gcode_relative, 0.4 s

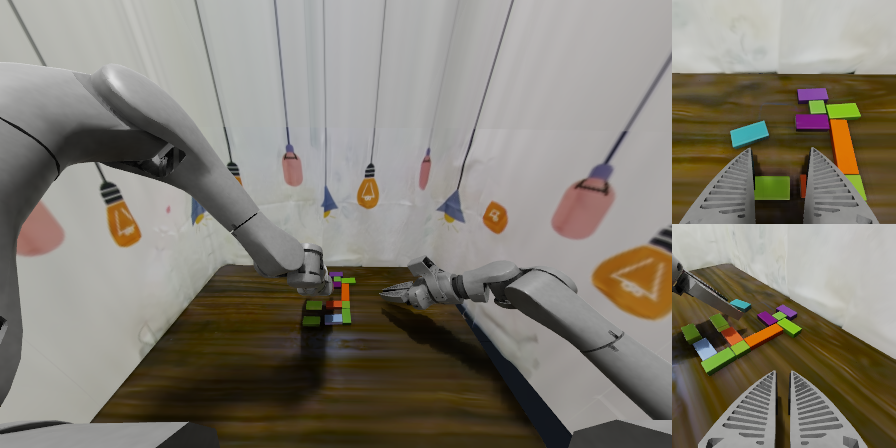R 363 -149 69, 51 57 -64, 75 -66 0, 15. L 396 83 50, 58 -1 -82, -1 -100 0, 71. Base. Camera -122 25 585, 89 -1 -45, 0 -100 1

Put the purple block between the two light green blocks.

T1 G91 G1 X0.0 Y0.0 Z0.0 A0.0 B0.0 C0.0 S16.3
T2 G91 G1 X20.8 Y-8.4 Z0.1 A0.0 B0.2 C0.5 S72.4
